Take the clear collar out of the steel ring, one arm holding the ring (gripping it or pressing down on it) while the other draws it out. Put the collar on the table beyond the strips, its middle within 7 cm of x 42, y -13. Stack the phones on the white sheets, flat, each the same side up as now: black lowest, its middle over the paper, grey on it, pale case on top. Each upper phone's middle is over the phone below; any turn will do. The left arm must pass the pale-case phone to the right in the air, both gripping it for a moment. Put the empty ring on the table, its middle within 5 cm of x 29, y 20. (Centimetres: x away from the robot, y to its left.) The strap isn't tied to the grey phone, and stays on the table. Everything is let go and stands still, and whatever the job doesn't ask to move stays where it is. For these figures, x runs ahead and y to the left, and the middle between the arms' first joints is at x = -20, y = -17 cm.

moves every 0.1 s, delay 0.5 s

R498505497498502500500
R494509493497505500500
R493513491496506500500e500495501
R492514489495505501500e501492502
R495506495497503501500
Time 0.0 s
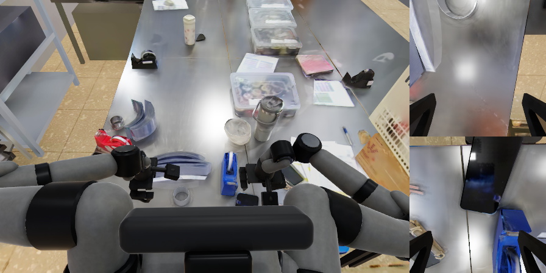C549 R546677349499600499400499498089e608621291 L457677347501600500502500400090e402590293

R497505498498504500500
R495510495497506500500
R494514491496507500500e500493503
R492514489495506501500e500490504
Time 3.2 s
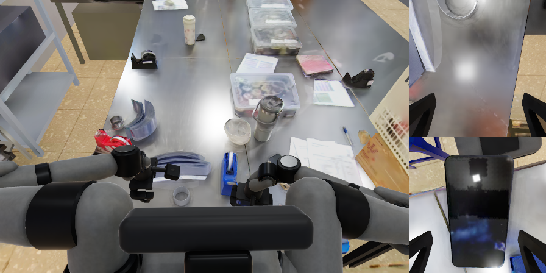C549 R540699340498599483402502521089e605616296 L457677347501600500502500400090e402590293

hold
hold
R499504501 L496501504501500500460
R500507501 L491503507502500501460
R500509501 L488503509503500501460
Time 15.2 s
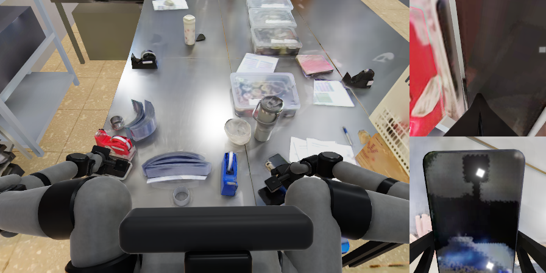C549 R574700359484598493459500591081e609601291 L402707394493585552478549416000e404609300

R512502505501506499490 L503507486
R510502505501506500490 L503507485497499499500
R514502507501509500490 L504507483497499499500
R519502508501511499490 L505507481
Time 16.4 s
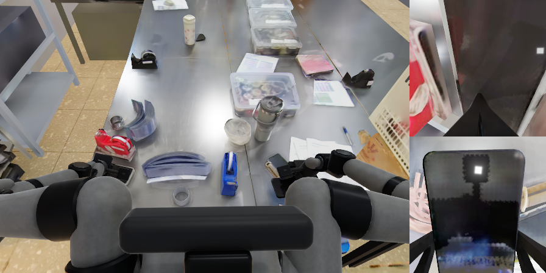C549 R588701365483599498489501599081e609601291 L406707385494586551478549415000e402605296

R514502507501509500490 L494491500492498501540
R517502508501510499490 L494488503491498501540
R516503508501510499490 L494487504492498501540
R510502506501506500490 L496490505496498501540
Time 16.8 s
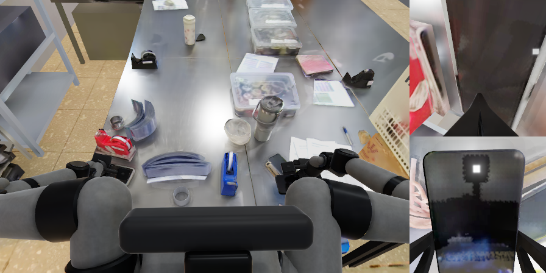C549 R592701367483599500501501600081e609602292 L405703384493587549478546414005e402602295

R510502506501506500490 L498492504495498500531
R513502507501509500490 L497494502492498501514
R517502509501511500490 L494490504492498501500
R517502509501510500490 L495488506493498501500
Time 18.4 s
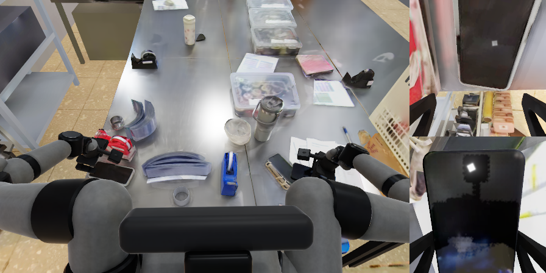C549 R610702376485599507542500591081e608608295 L397695385484598514484511402089e404598301

R513501506500508500490 L499499502497500500500
R517501507500510500490 L497500502496499501500
R516500508500510500490 L498501502497499501500
R509500505500506500490
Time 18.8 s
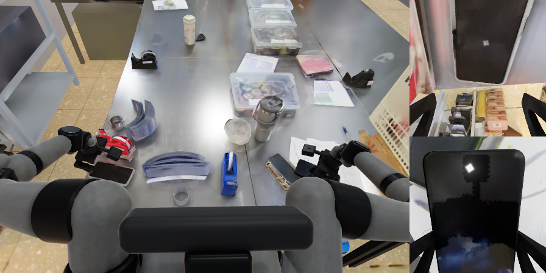C549 R614702379486599509552500585081e607610297 L396694386484598508486505401089e406599303

R507505504500505500490 L501501501
R510509505500506499490 L500501500499501500500
R513511504500507499490 L500502500
R508508503500505500490
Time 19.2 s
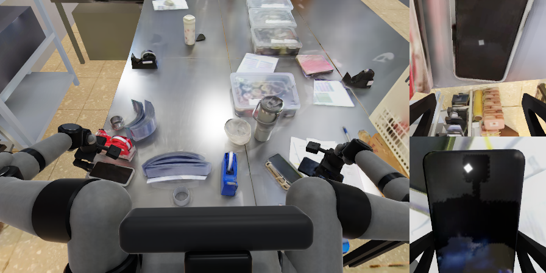C549 R619702381487599511562500579081e606612298 L395694386483598504487502401089e406600305

R504509502 L500503500
R502513500 L501505500
R502511499 L501504499
R501507499500500500514 L501504499
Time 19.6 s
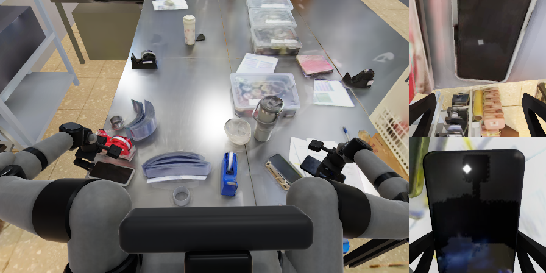C549 R622705383488599512568499573081e604615300 L395695387482598504486501401089e407601305

R503504499500500499510 L500504500
R504502500501500499509 L500506500
R503503499 L501506500
R502502499 L501506500
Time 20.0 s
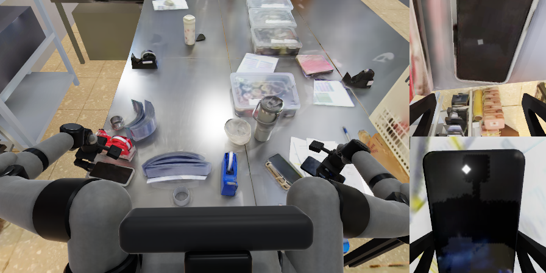C549 R622708384488599512569500572081e603618301 L395696387482598503486501401089e407602306

R502503498 L501505500
R499497498500500500493 L501503500
R496490498500501500493
R494486498
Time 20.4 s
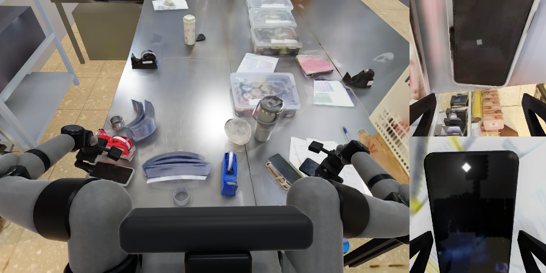C549 R623708384488598512569499573089e603618302 L395698386482598503486500401089e407603306

R495484499501501500500
R494485498
R497491499
R492495498500501501500
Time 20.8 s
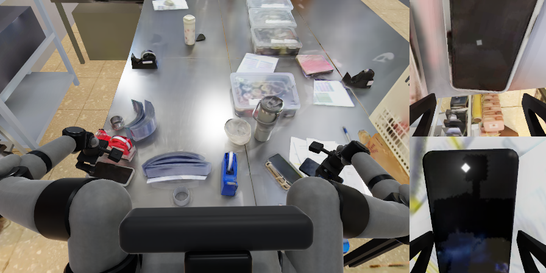C549 R622706384488598513570499572082e604617301 L395699386482598503486500401089e408604307

R487497497501503502500
R483496496502503502500
R484499493501503501500
R485500492500503501500
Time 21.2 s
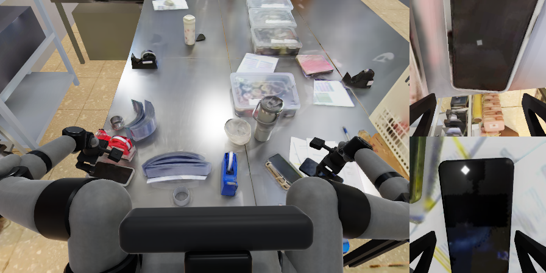C549 R620701384488598515571499571082e606613299 L395699386482598503486500401089e408604307

R485499494500503501500
R485498494501503501500
R485498494501503502500
R485499493500503502500
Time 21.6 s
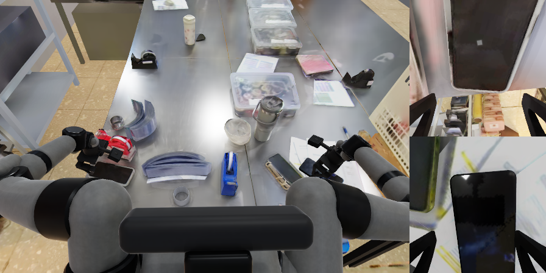C549 R615699383486597519574498567082e607611297 L395699386482598503486500401089e408604307

R485499493500503501500
R483499493501503501500
R485499493501503501500
R487500492500503501500
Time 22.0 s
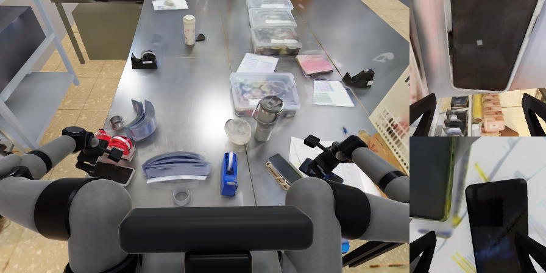C549 R610698382485596522577498564082e608609295 L395699386482598503486500401089e408604307

R488500494e502500495
R488500494500502501500e502501496
R489500495
R492499495500501501500
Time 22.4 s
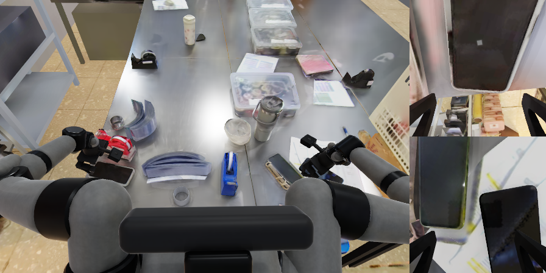C549 R604696381484595525581498559082e609607294 L395699386482598503486500401089e408604307

R492498497501502501500
R491498497
R493499498
R494501498
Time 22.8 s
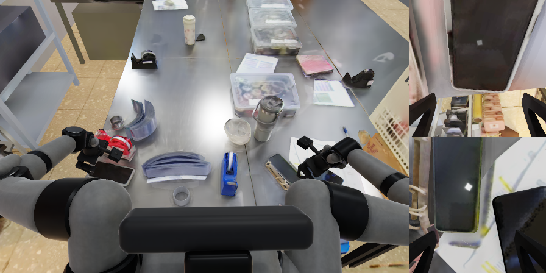C549 R600696379483595526582499557082e609606292 L395699386482598503486500401089e408604307

R494503497500501500500
R493504497
R492504497
R493504497500500501500
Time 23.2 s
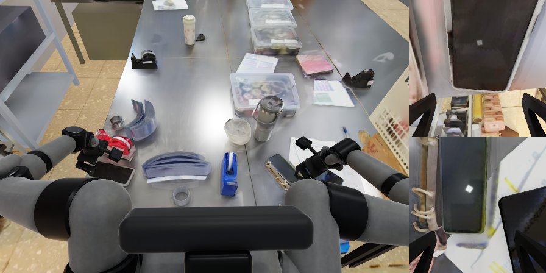C549 R598696379483595527583499555082e609606292 L395699386482598503486500401089e408604307

R492504497
R491504497500500501500
R491503498
R491504497500501501500
